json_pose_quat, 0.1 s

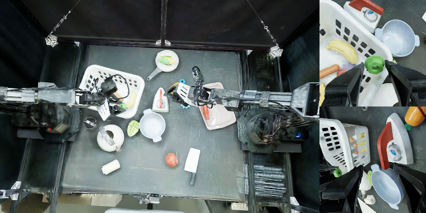R 109 -44 121, 19 71 -68, -16 -66 -73, 49. L 52 156 137, 11 -68 -72, -84 -45 29, 34. Camera -164 -11 962, 26 1 -97, 5 -100 0
{"right": {"position": [0.109, -0.044, 0.121], "rotation": [0.397, -0.909, 0.112, -0.058], "gripper": 0.049}, "left": {"position": [0.052, 0.156, 0.137], "rotation": [0.295, 0.822, -0.433, 0.225], "gripper": 0.034}}

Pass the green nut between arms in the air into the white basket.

{"right": {"position": [0.124, -0.048, 0.122], "rotation": [0.371, -0.917, 0.132, -0.060], "gripper": 0.050}, "left": {"position": [0.059, 0.163, 0.127], "rotation": [0.265, 0.854, -0.403, 0.195], "gripper": 0.023}}
